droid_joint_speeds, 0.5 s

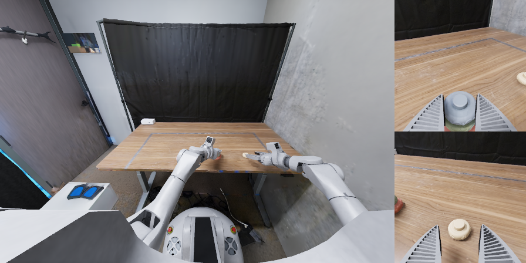R joints -89 -28 15 -101 11 -38 36, 380 -351 52, 81 30 -50, 35 -94 0, 70. L joints 72 -5 25 -96 2 49 -6, 416 -106 64, 75 -44 -50, -50 -87 0, 55. Base. Camera -235 26 588, 87 1 -49, 0 -100 -1

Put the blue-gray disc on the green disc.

[0.00, 0.00, 0.00, 0.00, 0.00, 0.00, 0.00, 0.42, 0.00, 0.02, 0.02, 0.05, -0.04, -0.07, 0.04, 0.65, 0.000, 0.000, 0.000]
